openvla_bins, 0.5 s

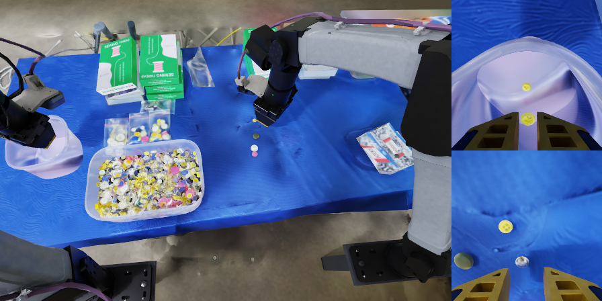R 115 -90 635, -4 44 89, 61 -70 37, 21. L -404 -23 522, -4 39 92, 95 30 -9, 9. Camera 552, 4 -45 -89

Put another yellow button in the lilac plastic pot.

128 129 130 128 128 128 60 125 136 146 129 128 129 0
